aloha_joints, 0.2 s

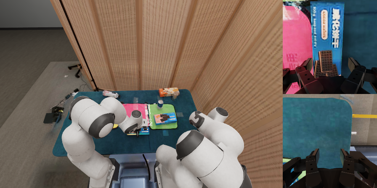R joints -27 -21 -21 -161 -12 141 3, 245 -511 167, -1 1 -100, -100 -6 0, 44. L joints -28 12 -11 -157 9 168 -7, 293 -6 30, 0 -1 -100, -100 -7 0, 76. Camera -116 -47 1087, 63 1 -78, 3 -100 0
[-0.483, 0.202, -0.191, -2.740, 0.164, 2.935, -0.117, 0.90, -0.472, -0.368, -0.371, -2.817, -0.201, 2.454, 0.052, 0.52]

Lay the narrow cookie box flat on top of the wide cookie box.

[-0.492, 0.206, -0.175, -2.729, 0.171, 2.930, -0.121, 0.89, -0.472, -0.368, -0.371, -2.817, -0.201, 2.454, 0.052, 0.53]
